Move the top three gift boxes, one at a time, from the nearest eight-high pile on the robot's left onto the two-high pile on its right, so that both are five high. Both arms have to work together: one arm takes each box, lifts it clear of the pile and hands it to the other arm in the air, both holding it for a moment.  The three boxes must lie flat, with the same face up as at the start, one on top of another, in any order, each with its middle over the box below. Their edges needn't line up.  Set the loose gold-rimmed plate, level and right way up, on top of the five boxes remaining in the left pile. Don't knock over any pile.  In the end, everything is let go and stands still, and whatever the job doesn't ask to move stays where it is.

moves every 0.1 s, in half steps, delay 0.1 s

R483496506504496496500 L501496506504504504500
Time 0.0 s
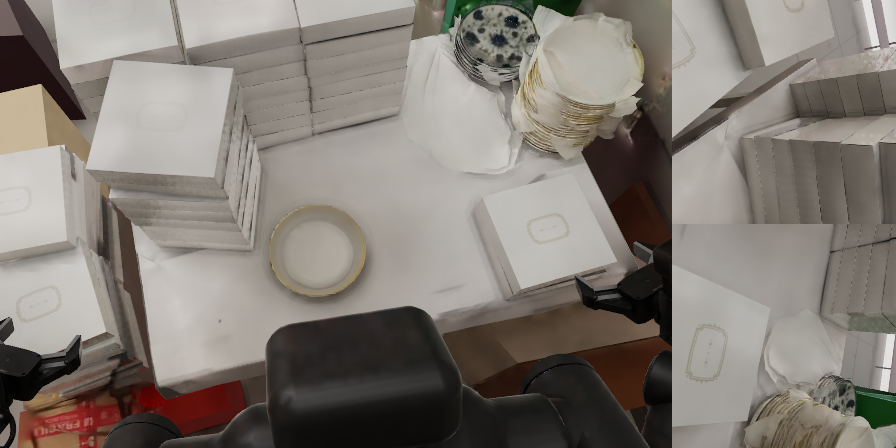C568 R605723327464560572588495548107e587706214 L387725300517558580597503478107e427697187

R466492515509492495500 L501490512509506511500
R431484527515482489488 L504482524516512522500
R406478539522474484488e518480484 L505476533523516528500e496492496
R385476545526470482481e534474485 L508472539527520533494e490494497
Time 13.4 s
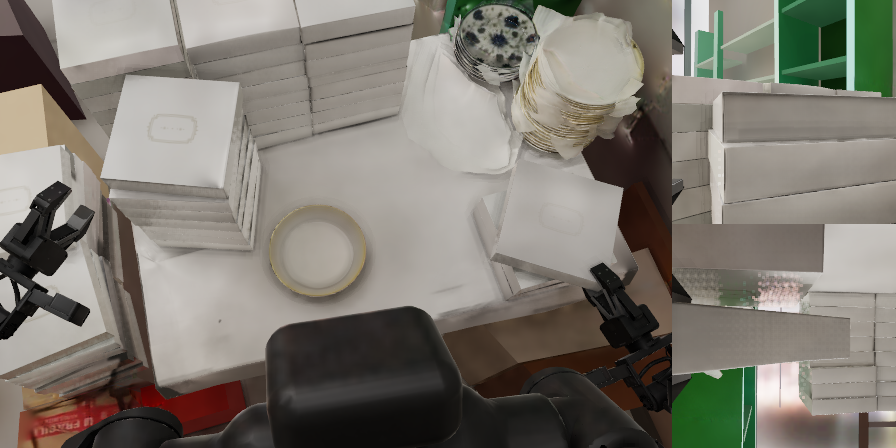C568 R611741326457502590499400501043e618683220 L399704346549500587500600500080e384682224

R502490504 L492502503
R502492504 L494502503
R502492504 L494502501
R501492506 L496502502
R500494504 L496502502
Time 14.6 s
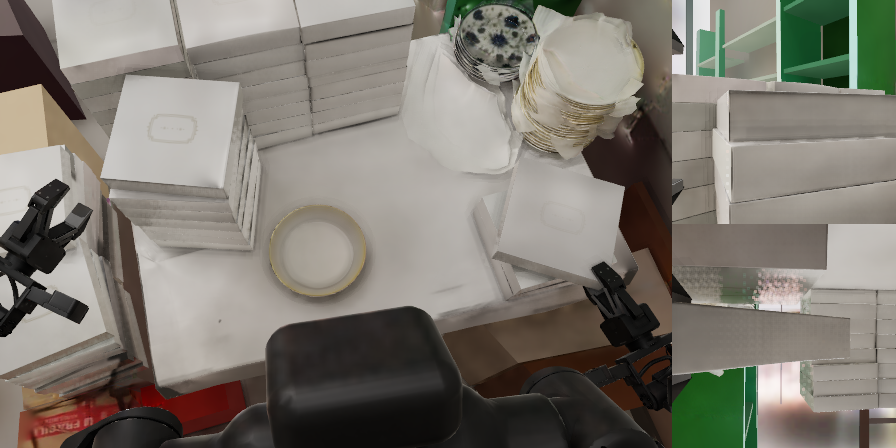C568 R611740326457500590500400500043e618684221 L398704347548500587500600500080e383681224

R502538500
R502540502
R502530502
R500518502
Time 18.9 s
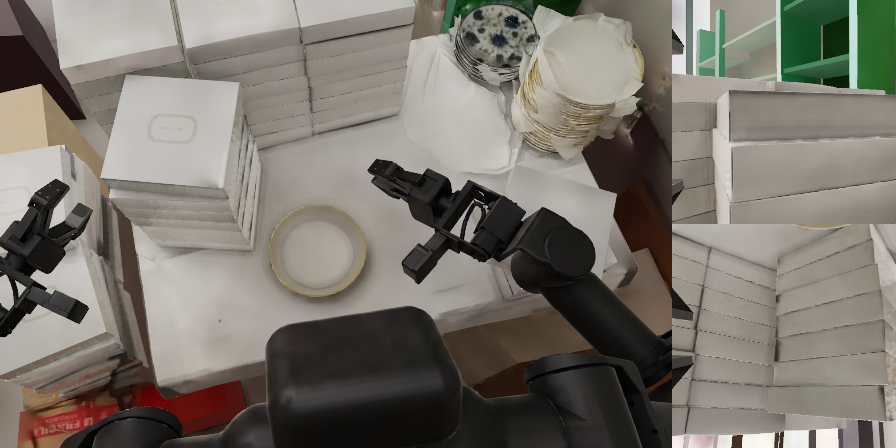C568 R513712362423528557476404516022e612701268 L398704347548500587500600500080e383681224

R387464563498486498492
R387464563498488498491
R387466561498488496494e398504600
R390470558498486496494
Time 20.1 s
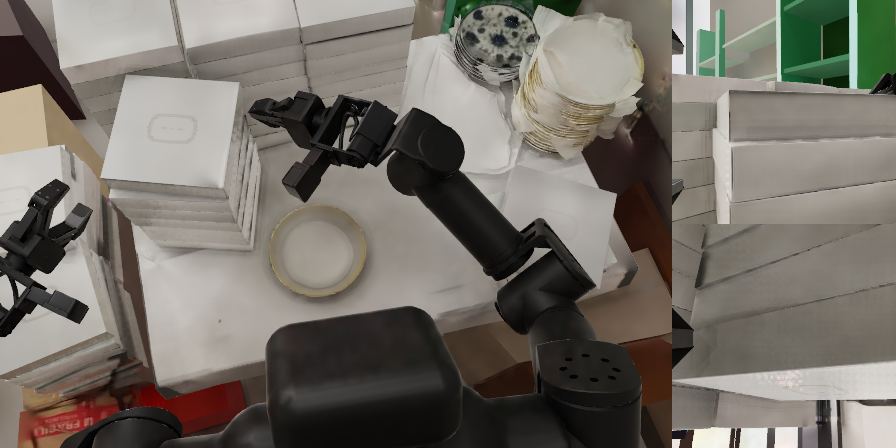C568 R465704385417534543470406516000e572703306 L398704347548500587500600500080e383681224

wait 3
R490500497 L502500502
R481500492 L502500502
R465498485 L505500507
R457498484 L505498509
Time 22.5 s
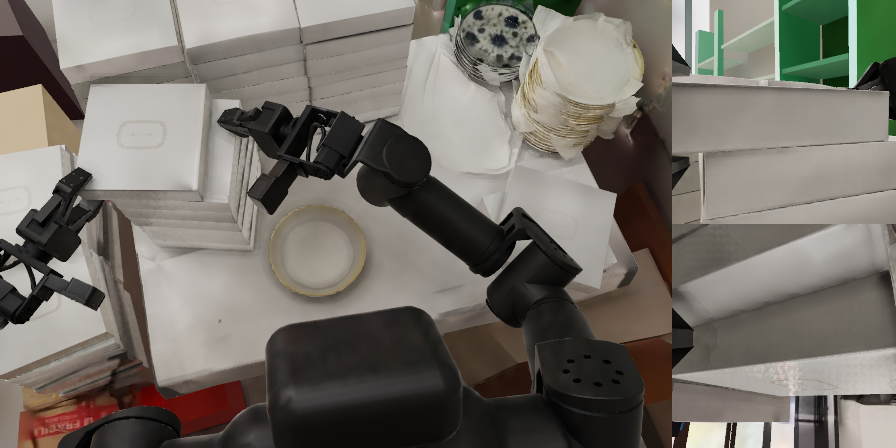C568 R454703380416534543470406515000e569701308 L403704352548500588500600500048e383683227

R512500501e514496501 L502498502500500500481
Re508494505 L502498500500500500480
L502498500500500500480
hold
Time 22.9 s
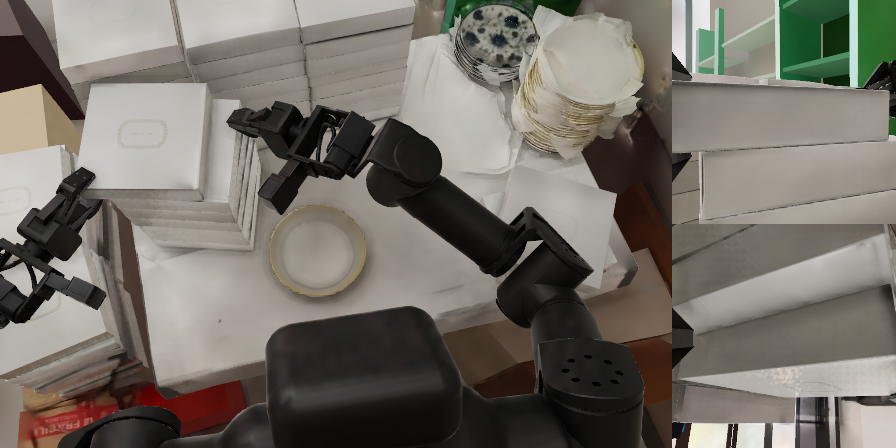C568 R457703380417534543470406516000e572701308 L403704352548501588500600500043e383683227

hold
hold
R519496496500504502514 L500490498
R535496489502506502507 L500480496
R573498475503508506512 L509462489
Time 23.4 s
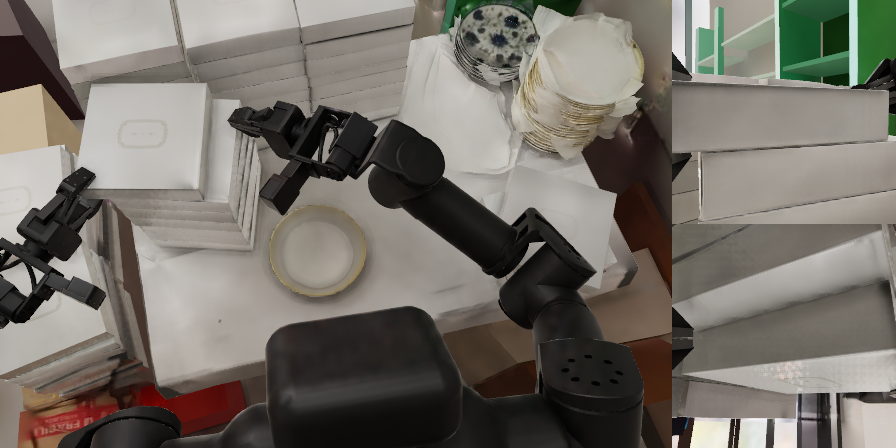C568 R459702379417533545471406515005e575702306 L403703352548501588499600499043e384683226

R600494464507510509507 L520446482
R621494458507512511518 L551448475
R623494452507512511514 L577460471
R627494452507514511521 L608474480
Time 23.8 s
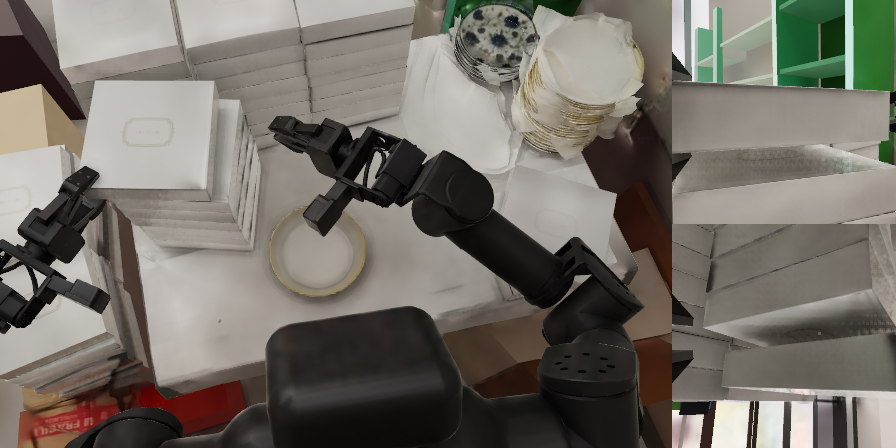C568 R478699372418525552478403512020e592704294 L410696348548502588499600498043e386684220

R625494452507514511514 L621480494
R625496452505512511521 L632488507
R625496452505512509514e597450395 L637490515504504496490
R627496452507514509521e591432394 L637488519504504496490
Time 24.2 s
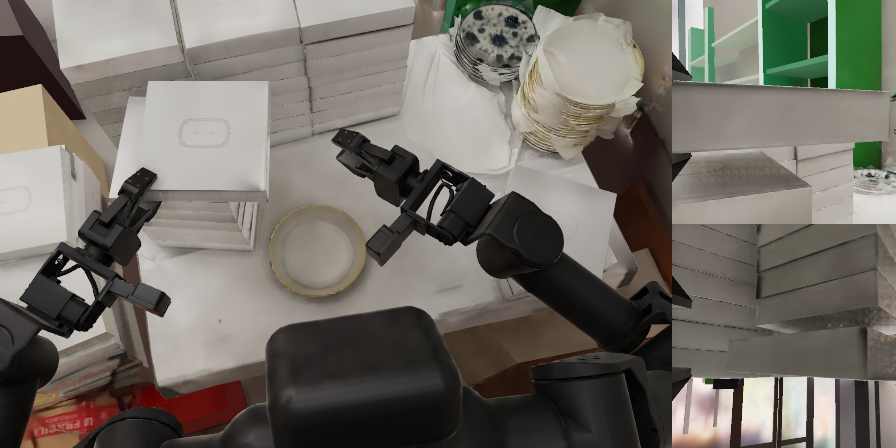C568 R504696363422514560488401508044e613698276 L433695348547502588498600498043e391691218

R625498450507512509514 L639488522
R625502450505512507520 L639486522
R623502452503512506514 L639484520
R592506467501510506515e519452413 L639484520
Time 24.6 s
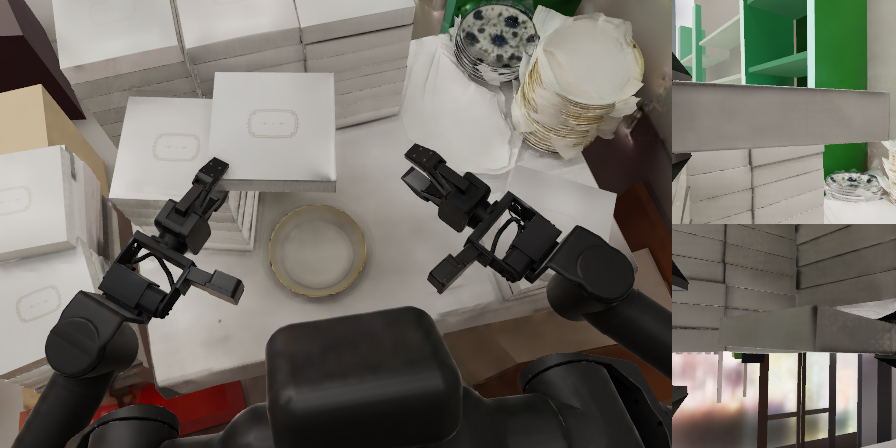C568 R528693355426503568497400501067e629681257 L459695353547502588498600498043e398702227

R570506483501510506509e499490428 L639484520
R525504511502508504506 L633484519
R487504529 L627486520
R475500528 L593488515
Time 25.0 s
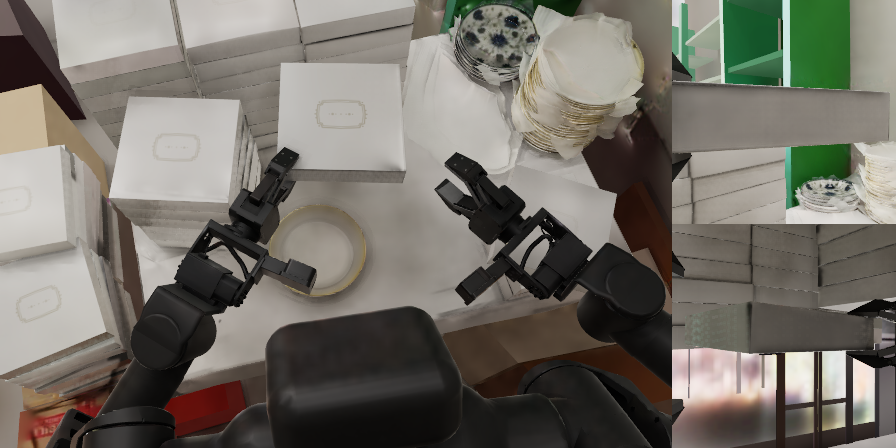C568 R538693353430500572500400500079e631676248 L485695357548502588499600499043e413715238

R480498520 L565488508
R491500511 L529492507
R496502504 L512492503
L502492502
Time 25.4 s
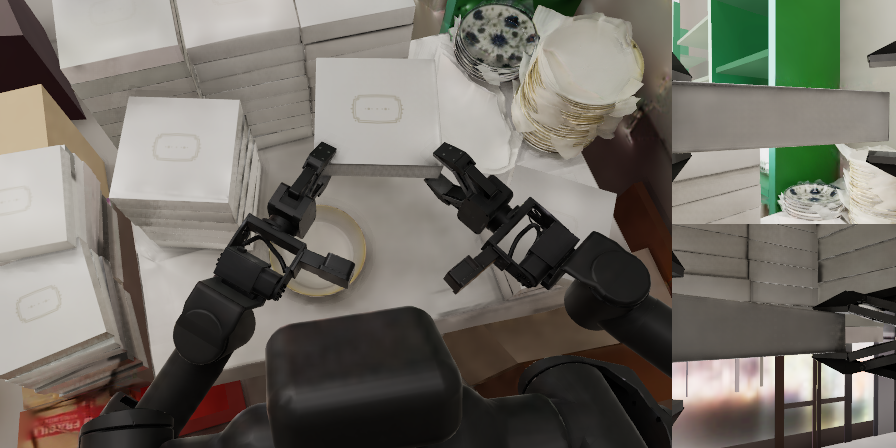C568 R535693356430499571500400499080e631677254 L496694358549501587500600499043e423720243

L500492500
L500492500
L500492500
L500492500
L500494500
hold
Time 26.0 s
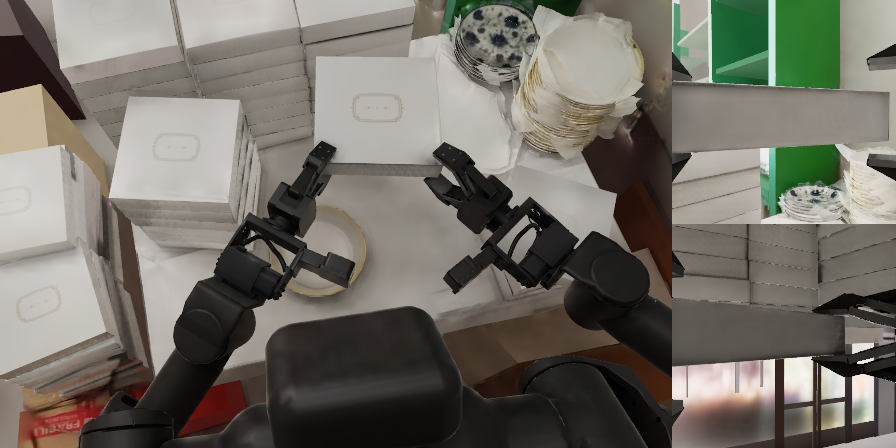C568 R535693356430499571500400500080e631677254 L496694358548500587500600500043e423720243

hold
hold
R493500509500498500482
R486502517500498500482
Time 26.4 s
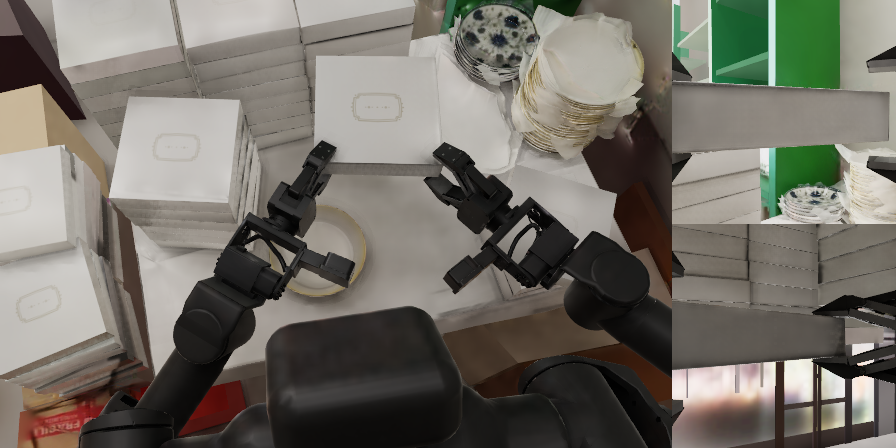C568 R534693357430500571500400500077e631677255 L496694358548500587500600500043e423720243

R488500515500498500460
R493498507500500500460
R496498502500500500468
R498500500500500500482 L502500500500500500482
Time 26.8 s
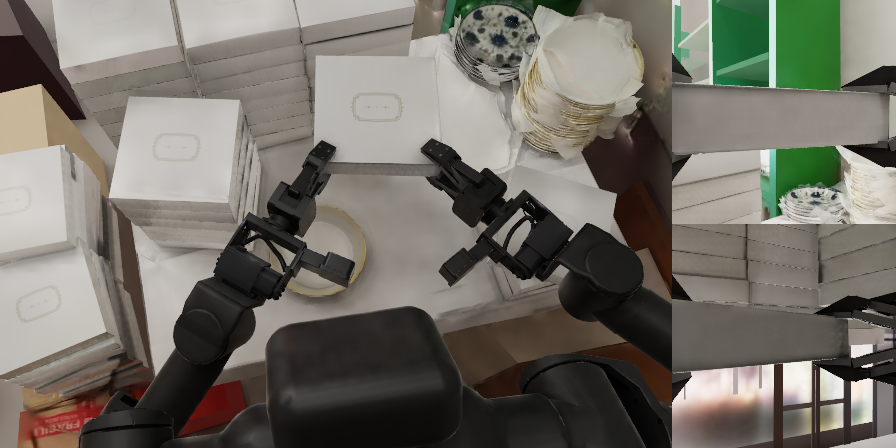C568 R533694359430500571500400500041e630678258 L496694359548500588500600500041e423720243

R498500498500500500482 L502500500500500500482
R498500498500500500482 L502500500500500500482
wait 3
L500502498500500500540
L500502498500500500540
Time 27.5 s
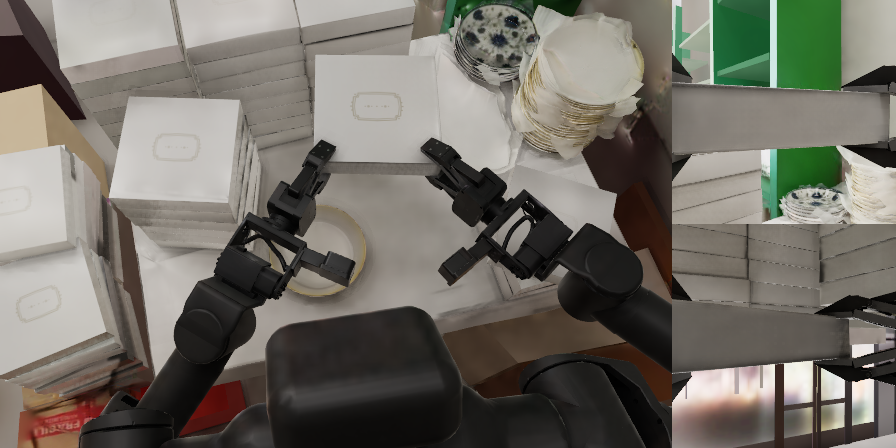C568 R533694359430500571500400500042e630678258 L496693359548500588500600500045e423720243

R516498498500498500480 L490504481498500500531
R534492499502500500480 L481508468498500502512
R567496496502506500480 L451514447
R587500490502508500490 L426520430
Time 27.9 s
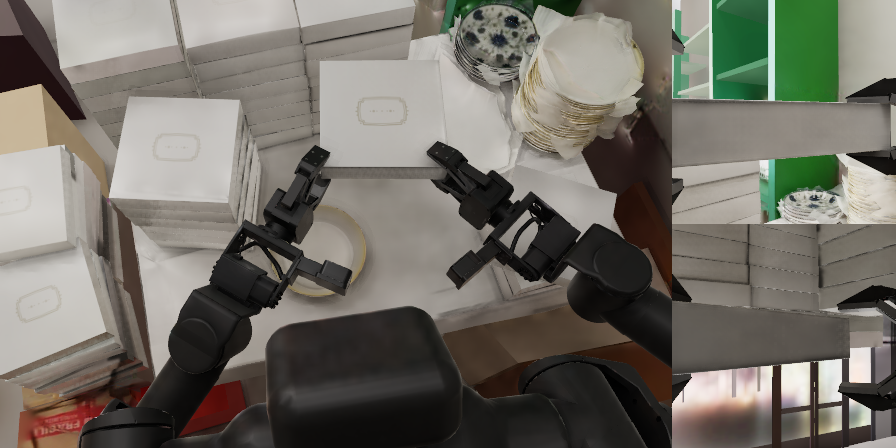C568 R537694358429501571499400501043e631676254 L494692354549498587501600501080e420718238

R593510479502522500490 L402532434
R586516466502536500490 L387538443
R569522449500544502490 L376542454496498504500
R562522444500548502490 L376544456495498506500
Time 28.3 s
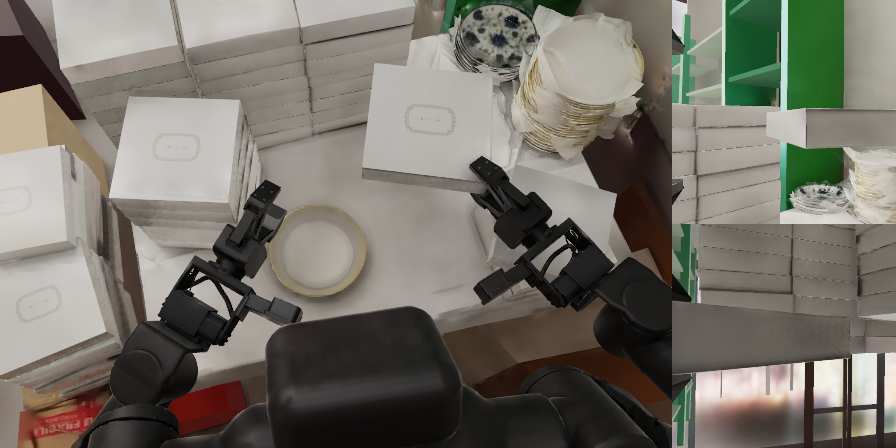C568 R553697352443501582499400500043e627677235 L475696342549497587502600502080e403705221

R558524441500548504490 L373544467495498506500
R556528439500546504490 L370546477495498506500
R556526439500548504490 L364544491495498506500
R556526441500548504490e409508407 L364544497496498504500
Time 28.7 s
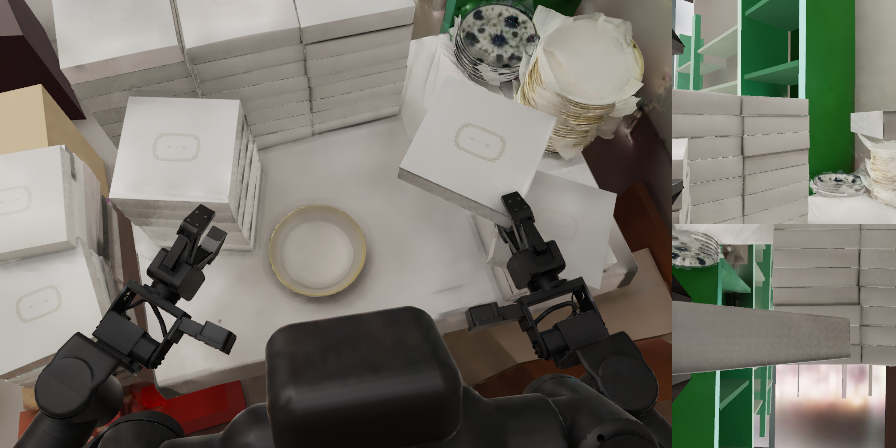C568 R566703341474501596498400500043e614679212 L451702336549498587502600501080e391686211

R554526439500548504490 L363540503
R556526441502548502490 L363540503
R553532447502542502490 L363538505
R553540455500536502490 L363538505
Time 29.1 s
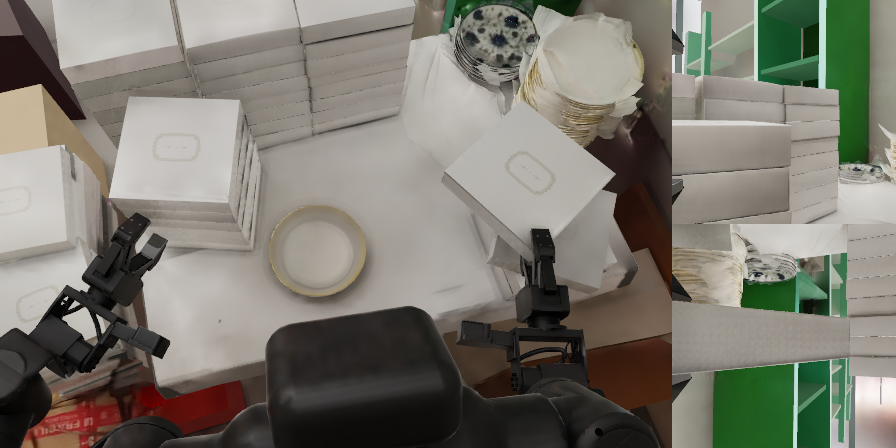C568 R578709329507500600499400500043e597681197 L425709335549498587502600501080e387679211

R551552469500524500490e490504497 L376532512
R550558483502512500490e523504514 L388526519
R543560494 L423518531
R544558498 L448514541
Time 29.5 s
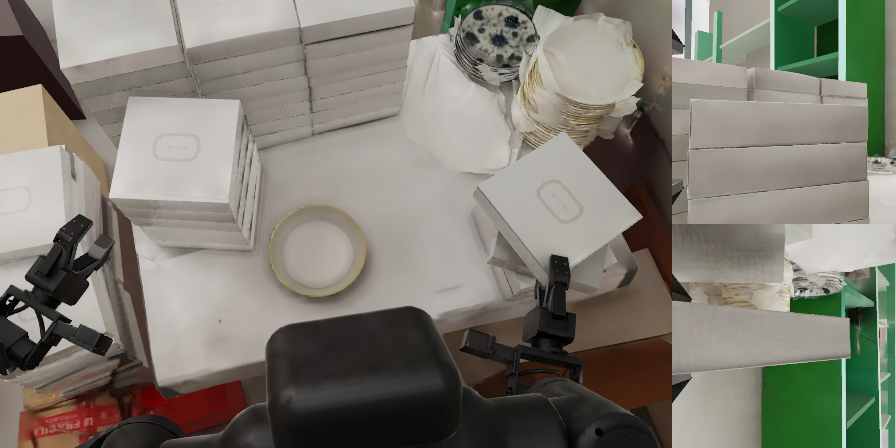C568 R588721323521502598501400501043e593681195 L403714338548499588501600501080e382674219

R534540501 L474506536
R526524503 L483504526
R514506505e515502512 L491504513
R508498505e513500509 L495502508e495486514
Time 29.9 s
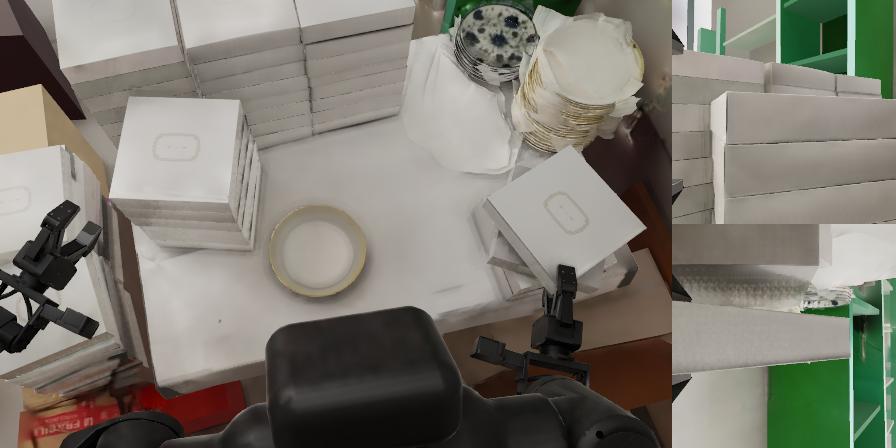C568 R593729322522502598501400502043e595683197 L398715344548499587501600500080e378670228

R500492504 L496502502e495488508
R500494502 L498504500
R502492504 L496504500
R502492504 L496502502
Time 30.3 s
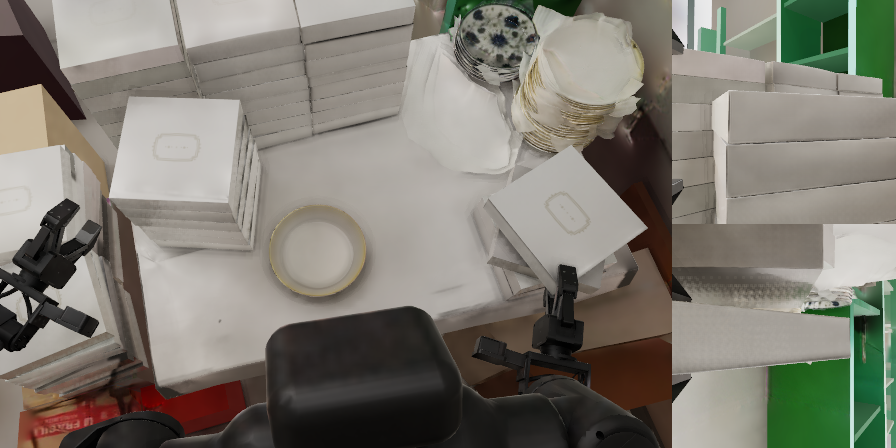C568 R594730323521501598500400501043e597683198 L398715344548500588501600500080e378669229

R502494502
R502496502
hold
hold
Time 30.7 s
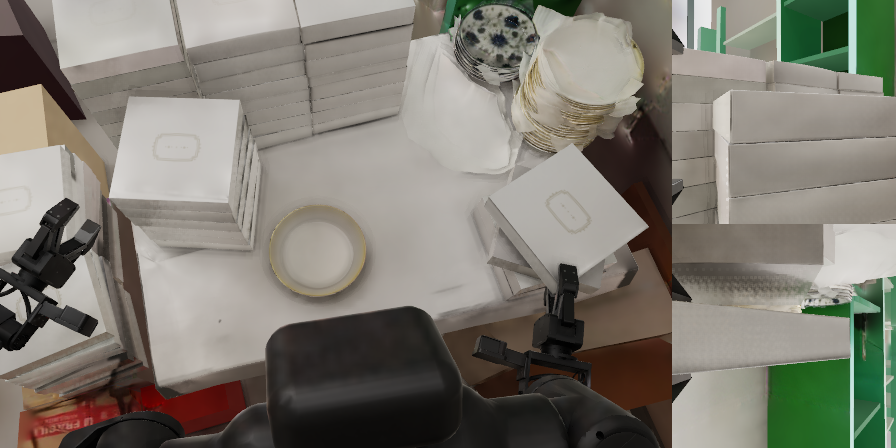C568 R594729323521500598500400500043e597683199 L397715344548500588500600500080e378669229

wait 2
R500512500
R500526500
R498540498
R496546498
R496536498
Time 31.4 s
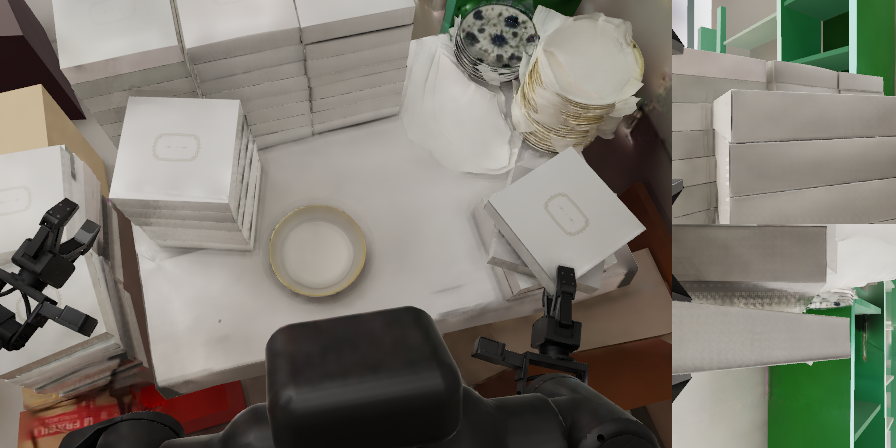C568 R594734323522500598500400500043e596685200 L397715344548500588500600500080e378669229

R496522500
R498510500500500500528
R498506498500500500528
R496506496498500502522e508496503
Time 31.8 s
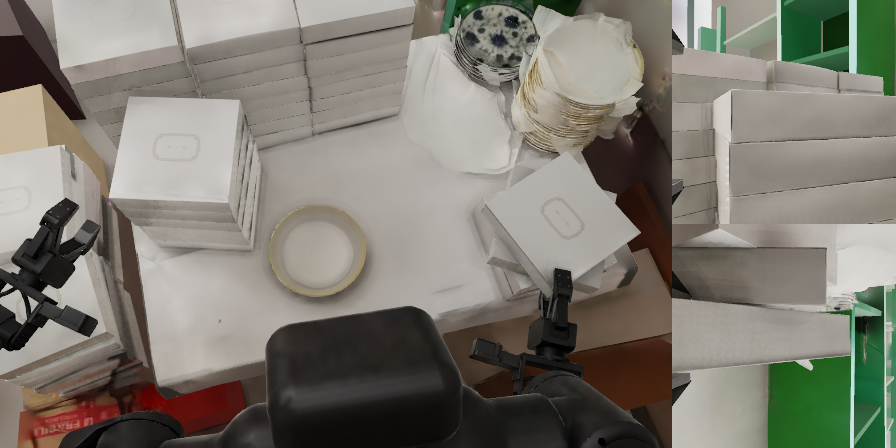C568 R594736323522499598499400499055e596688201 L397715344548500588500600500080e378669229

R496510496496500502507e508496503
R496510496
R497512494
R499510494
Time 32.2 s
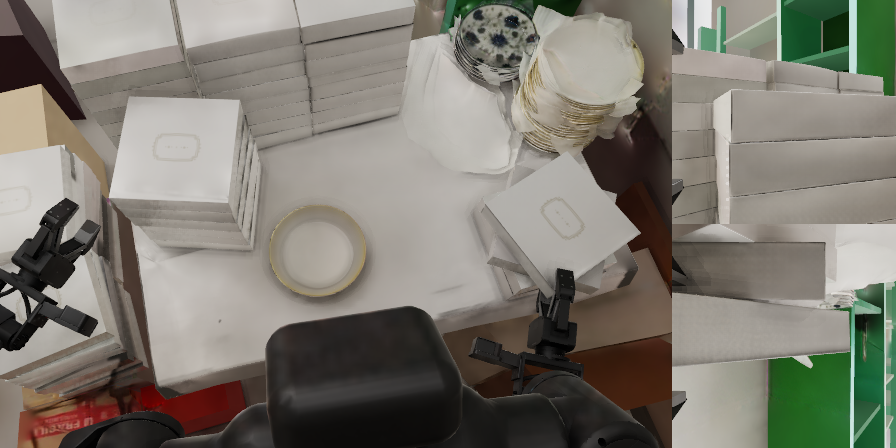C568 R594736323522499598499400499070e597688201 L397715344548500588500600500080e378669229

R498506496
R500504498
hold
hold
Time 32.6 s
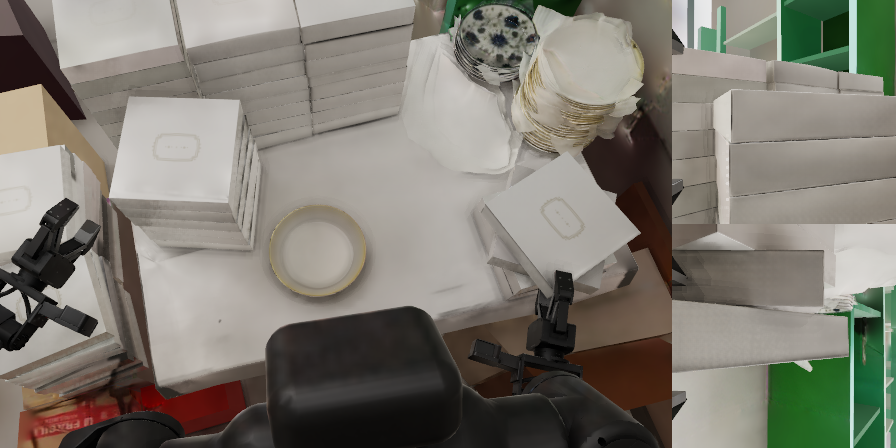C568 R594737323522500598500400500070e597687201 L397715344548500588500600500080e378669229

hold
R496500483500496500500
R491500465498494500500
R473486449496486498500
R455468443494478497500
R431444461492470495500
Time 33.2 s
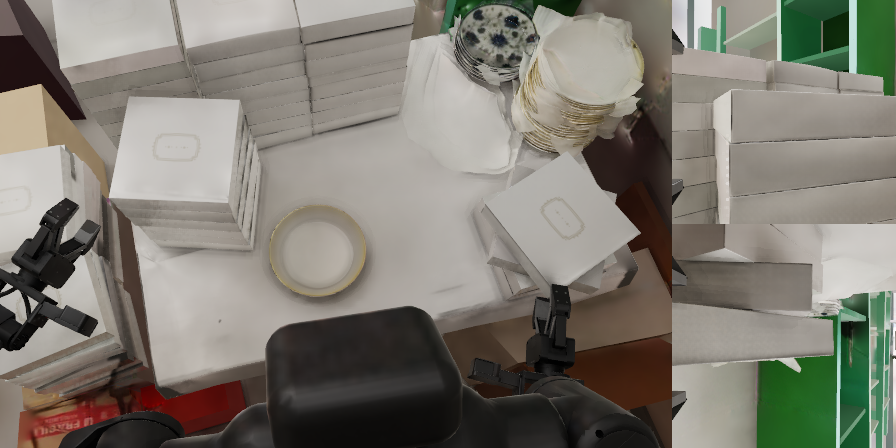C568 R590736315514502599499400502070e599680198 L397715344548500588500600500080e378669229

R418426480492466495500
R407424505492464497500
R404434519490464495500
R399452542494466495491
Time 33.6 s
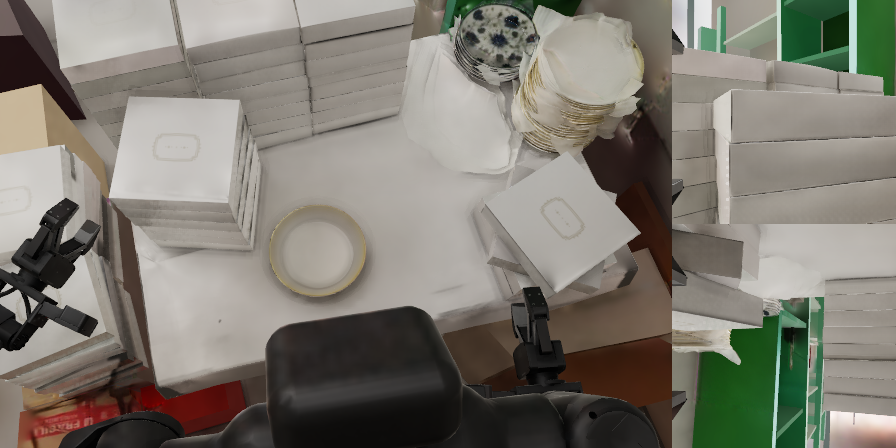C568 R573723313491509599495400508070e607667198 L397715344548500588500600500080e378669229

R396470560494468497491
R394476574496470498485
R392476580498470498490
R391478582500470500486
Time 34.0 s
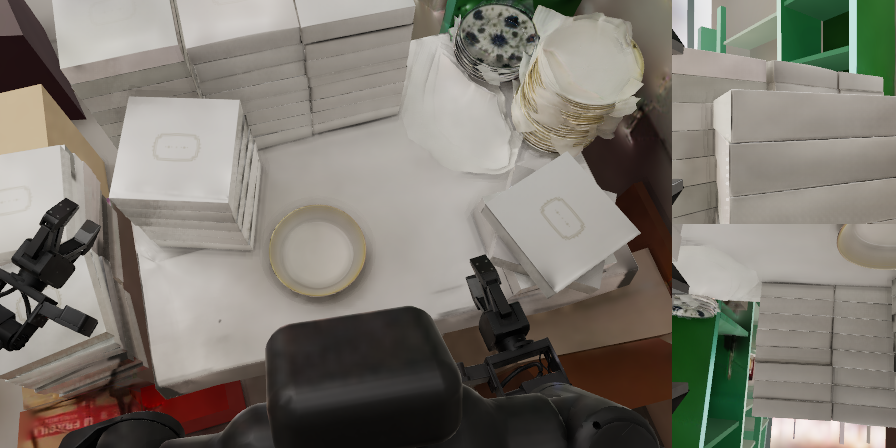C568 R552720324470517594489402514057e613675209 L397715344548500588500600500080e378669229

R391476582500468498491
R393480582498470498487
R393476582498470498491e479596614
R393476582498470498486
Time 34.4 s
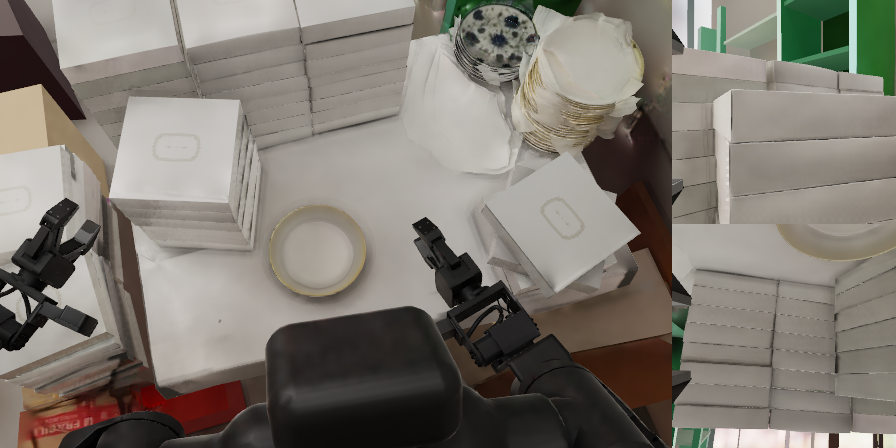C568 R531719339451523584484403517042e614694228 L397715344548500588500600500080e378669229

R395474586500470498490
R395476586500470498487
R395476584498470498491
R395476584498472498487
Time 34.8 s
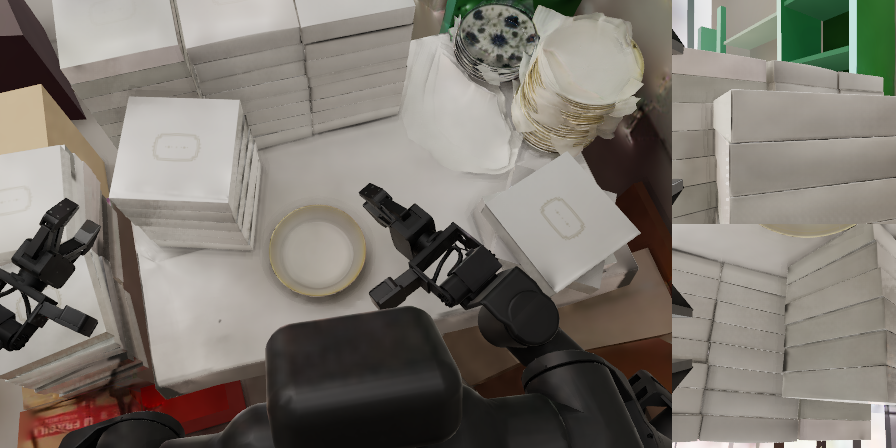C568 R510717354434528570478404517027e606708253 L397715344548500588500600500080e378669229

R395476584498472498490
R393478582496470498487
R395478584496470498492
R398480578498474498493
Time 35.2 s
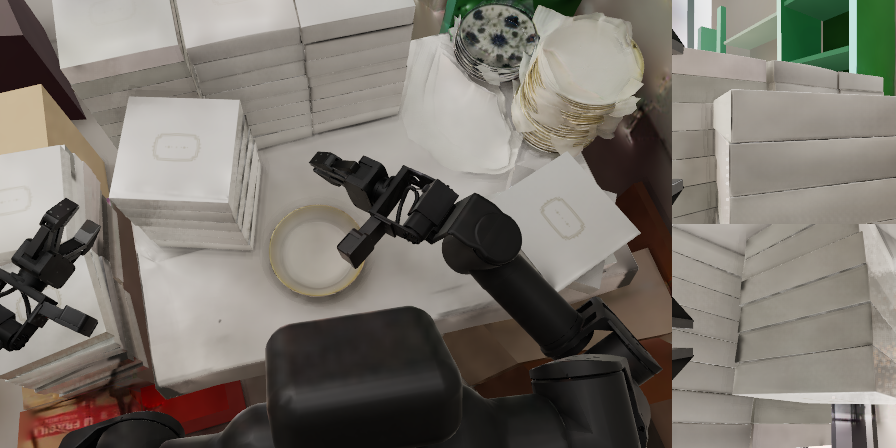C568 R488716369422532553473405517011e592711280 L397715344548500588500600500080e378669229

R400484573498476498500
R410492553498484498493
R422496541500490500500
R442500518
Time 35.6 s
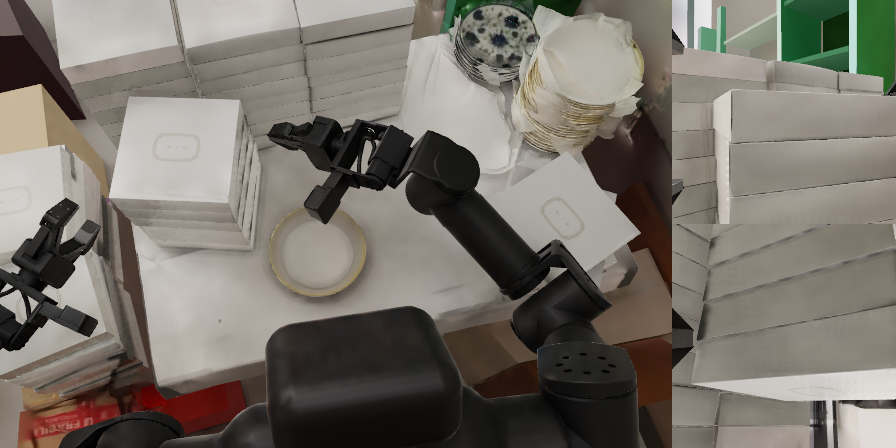C568 R470715381416534541469406516000e578707300 L397715344548500588500600500080e378669229

R463500510
R481498504
R492496501
R498494502
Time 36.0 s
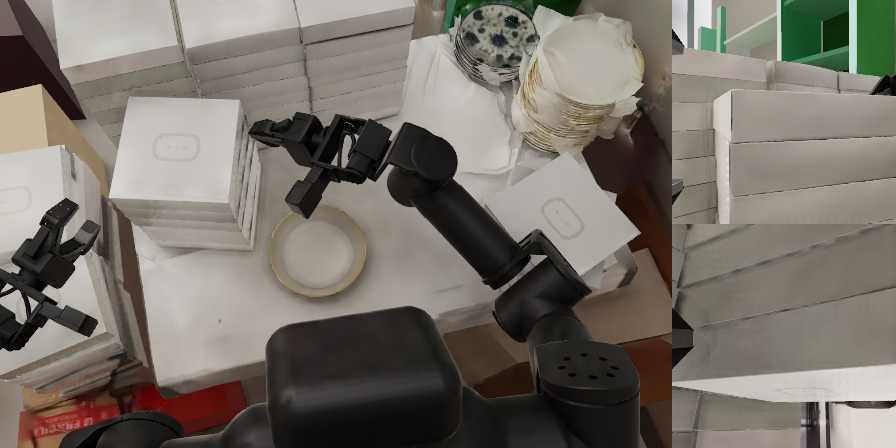C568 R464716382415535539469406515000e572705303 L397715344548500588500600500080e378669229

R498494502
R498494502
R500496502
hold
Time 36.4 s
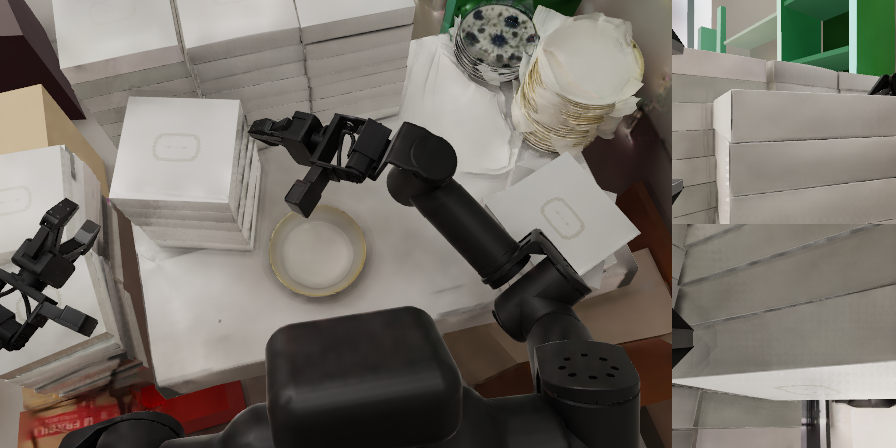C568 R463715383415534540469406515000e571705303 L397715344548500588500600500080e378669229

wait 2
R490500495 L502500502
R479500492 L504500504
R465500487 L505498507
R458502482 L507496509
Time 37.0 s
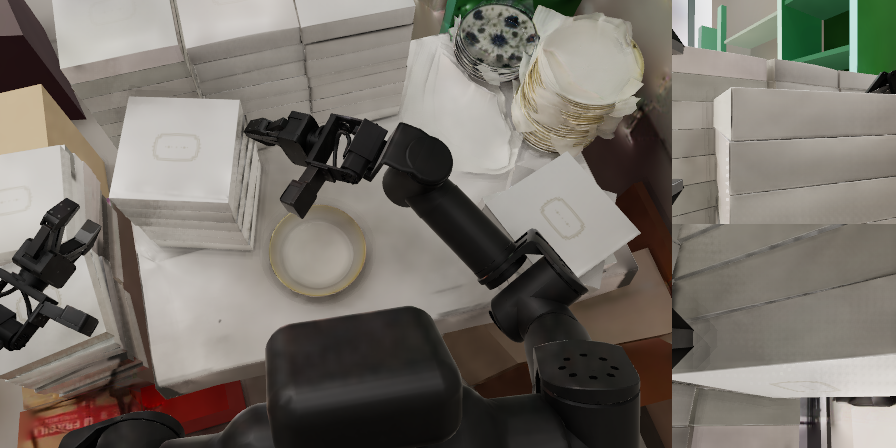C568 R461715382415534540470406514000e570705303 L397715344548500588500600500080e378669230

R455502484 L507498511
R455502484e485492513 L507498511
R455502484e488488515 L507498509502500500495
R455502484 L507498509502500500495
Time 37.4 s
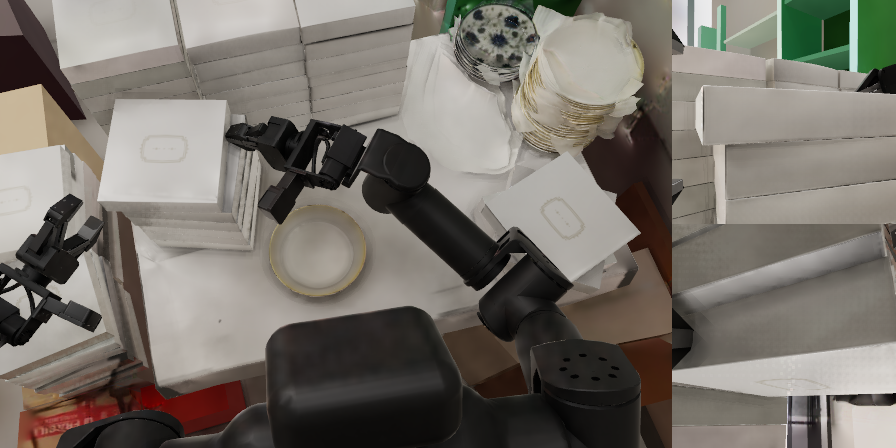C568 R453715380415534540470406515000e565705304 L398715346548500588500600500080e377668231

R463502484 L507498509
R471500487 L505496507
R484502494e499492508 L504496504
R492502495e505492509
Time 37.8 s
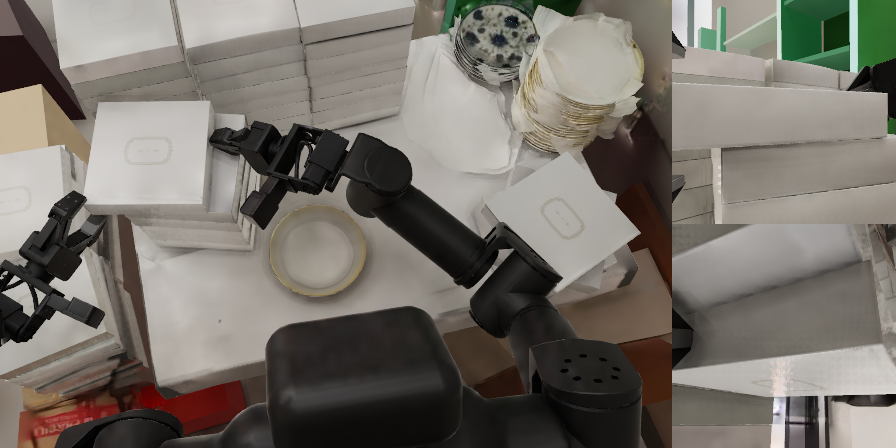C568 R446715378415534540470406515000e562704305 L399715347548500588500600500076e377669232

hold
hold
hold
hold
R520496500 L509500511500500500487
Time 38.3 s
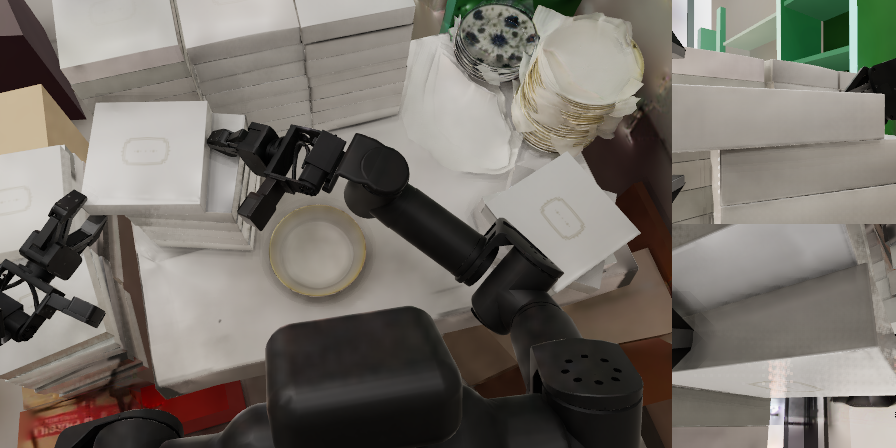C568 R446715377415534540469406514000e563704306 L400715348548500588500600500076e377669232

R538494502 L520500522500500500487
R548496503 L516498518500502500460
R548498501 L507496509500500500460
R528500501 L502500502500500500469
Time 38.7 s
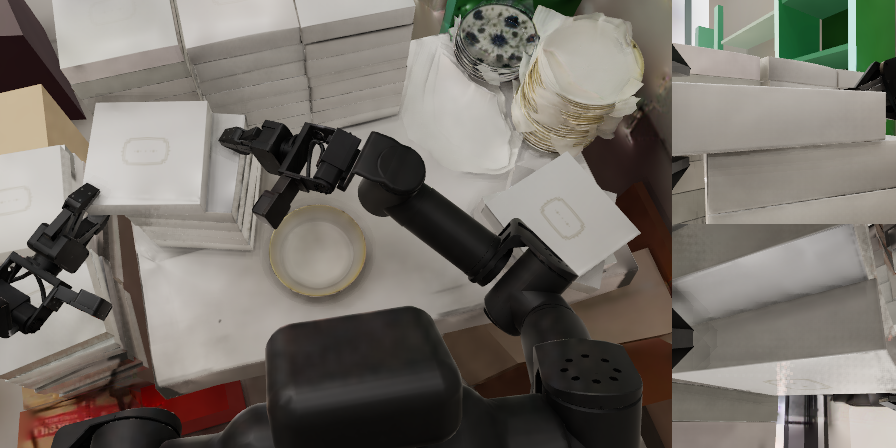C568 R453713377415534540469406514000e568704306 L402715350548500588500600500048e377670234

R512502501e514496503 L502498500500500500481
Re508496505 L500498500500500500480
L500500500500500500480
hold
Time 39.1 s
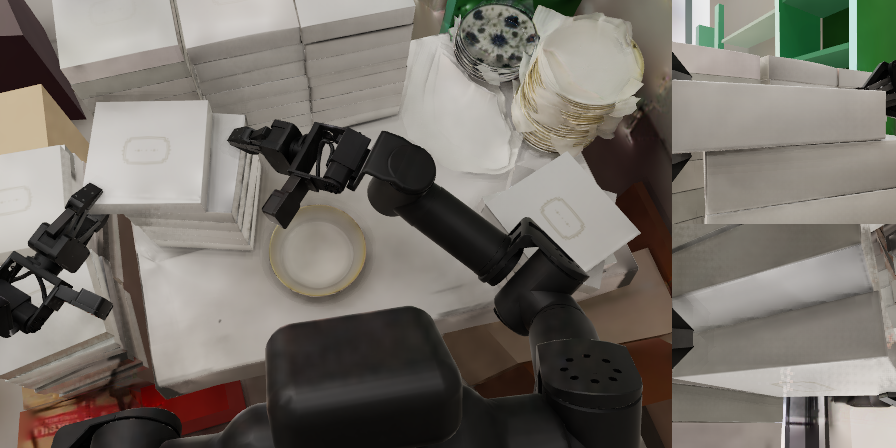C568 R455714377415534540469406515000e571703306 L402715351548500588500600500043e377670234

hold
hold
R517498494502504500514 L500490498
R535496487502506502507 L500480496
R575498475503508506512 L511462489
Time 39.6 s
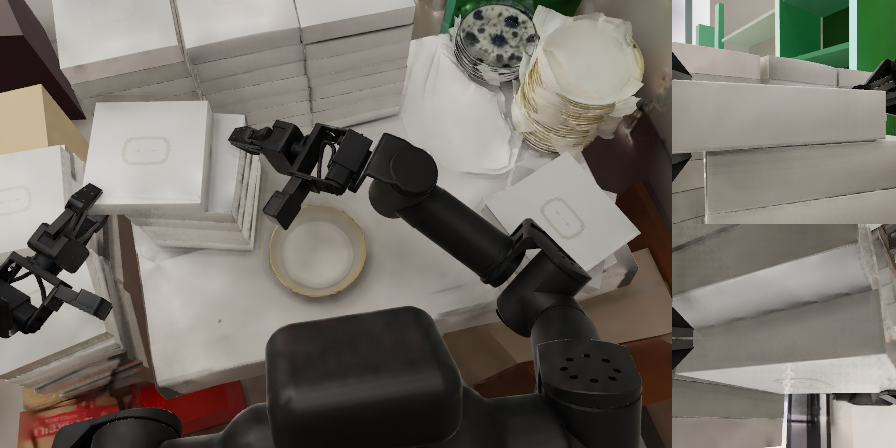C568 R457713377415533541470406514005e574704304 L402714350548501588500600499043e377669233

R604494468505512509507 L521448486
R624496462507514511518 L556452479
R627492458507512511514 L583460476
R631496459507514511521 L612468489504502496490
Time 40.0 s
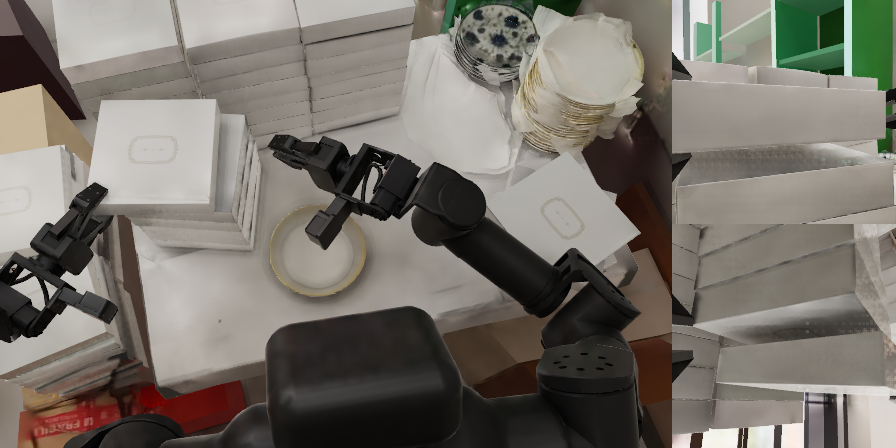C568 R477710370416525549478403511020e591706292 L410708347548503588498600498043e379670226

R629492458507514511514 L624476502504500496490
R629498454505514511521 L636488511
R631496457505514509514e592450403 L641490516
R629498456505514509521e586434404 L641490520
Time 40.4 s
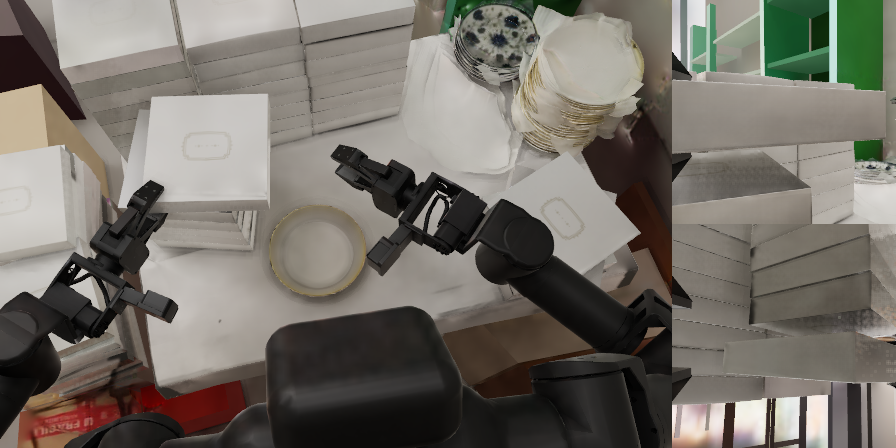C568 R503707363420514558488401507044e612699274 L433706348547502589499600498043e381675224

R629496456505514511514 L641488520
R629500456505514509520 L643484522504504496490
R627500456505514507514 L640478524507502495490
R595504469504510504515 L638478524505502494490
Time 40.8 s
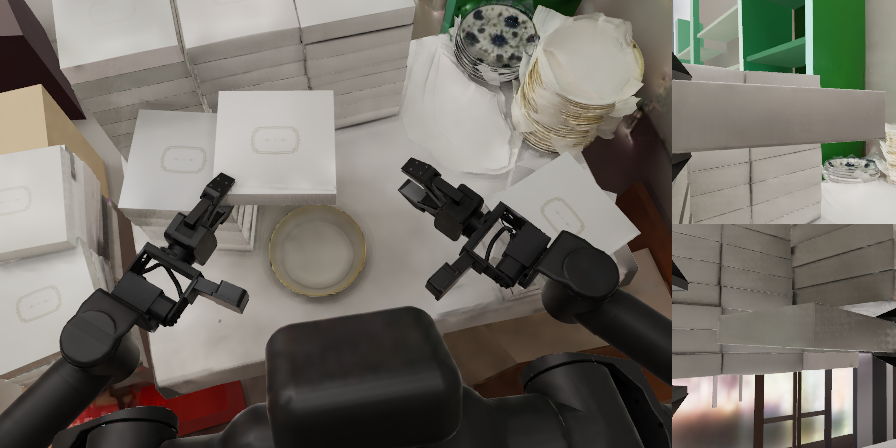C568 R529704355425503566497400501067e628683259 L460707352548503588498600498043e388691233

R564508484502508502509e512466459 L638482524505502494490
R519506508500504502506e499506490 L632482523504502496490
R487504529 L624486522
R475500530 L593484515e581552532
